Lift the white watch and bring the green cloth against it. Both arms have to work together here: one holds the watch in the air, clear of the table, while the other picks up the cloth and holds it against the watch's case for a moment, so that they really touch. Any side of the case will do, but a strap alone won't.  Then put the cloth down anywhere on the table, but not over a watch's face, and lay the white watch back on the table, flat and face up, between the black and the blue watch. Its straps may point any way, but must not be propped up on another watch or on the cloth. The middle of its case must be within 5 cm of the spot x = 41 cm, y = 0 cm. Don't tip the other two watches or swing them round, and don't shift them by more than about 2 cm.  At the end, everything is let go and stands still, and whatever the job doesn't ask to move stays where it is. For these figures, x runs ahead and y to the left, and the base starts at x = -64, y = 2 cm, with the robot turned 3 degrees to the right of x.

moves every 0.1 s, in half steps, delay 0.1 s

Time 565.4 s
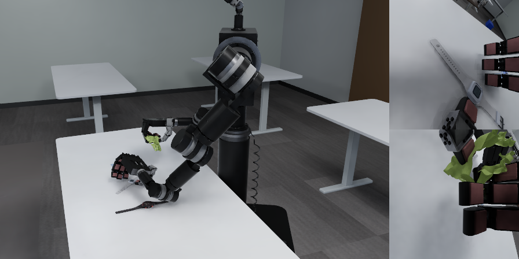C520 R438698732475514404412538528000e561663806 L414730680520559578596504472067e502659608 E500552

hold
L496508486
L499504492
L499504494
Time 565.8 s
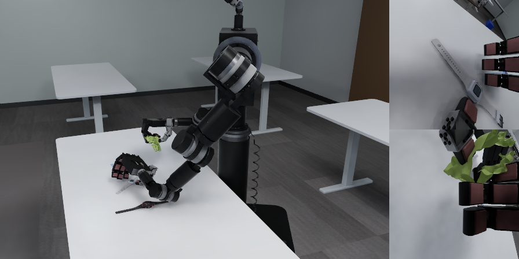C520 R438698732475514404412538528000e561663806 L414730680520559579596504472067e502659607 E500552

hold
hold
hold
hold
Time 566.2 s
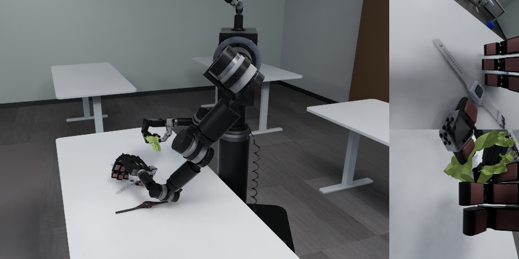C520 R438698731475514404412538528000e561663806 L414731680520559578596504472067e502660607 E500552

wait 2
L500498500500500500495
L500498500500500500495
L500500500500500500489
L500500500500500500489
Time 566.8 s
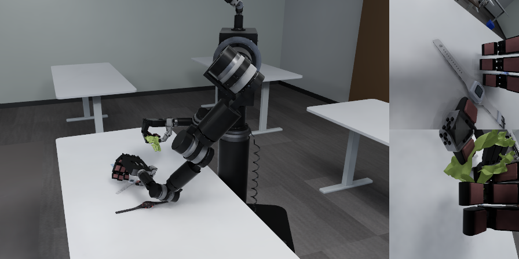C520 R438698732475514404412538528000e561663806 L414731679520559578596504472055e502660606 E500552

L500498500500500500489
L500498500500500500489
L500500500500500500496
L500500500500500500492
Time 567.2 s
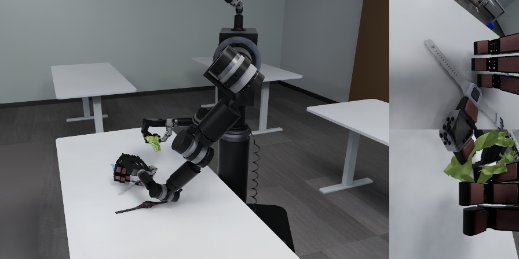C520 R438698732475514404412538528000e561663806 L414731679520559578596504472031e502660606 E500552

hold
hold
hold
hold
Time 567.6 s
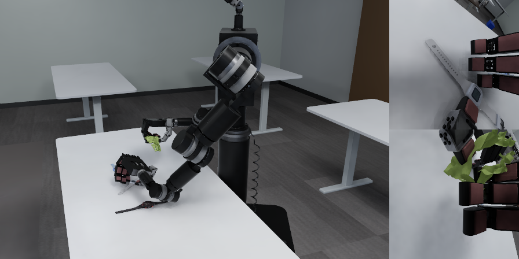C520 R438698732475514404412538528000e561663806 L414731679520559578596504472031e503660605 E500552

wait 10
L500484500
L500470500
L497444494
L499422494
